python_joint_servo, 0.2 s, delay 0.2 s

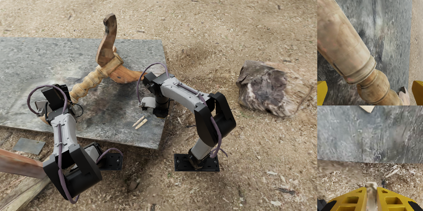R joints 38 92 68 -67 0 -42, 212 -61 106, -2 0 -100, 99 -17 -2, 9. L joints 32 55 32 -14 -6 -75, 254 411 160, 62 52 -59, 65 10 76, 93. Camera -157 -47 838, 49 0 -87, 1 -100 0
right.servo_j([0.667, 1.606, 1.182, -1.175, -0.003, -0.729])
right.gripper.move(0.009)
left.servo_j([0.558, 0.964, 0.560, -0.236, -0.102, -1.304])
left.gripper.move(0.093)

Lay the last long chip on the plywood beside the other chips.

right.servo_j([0.946, 1.867, 1.367, -1.084, 0.019, -1.213])
right.gripper.move(0.003)
left.servo_j([0.537, 0.864, 0.290, 0.054, -0.212, -1.805])
left.gripper.move(0.094)
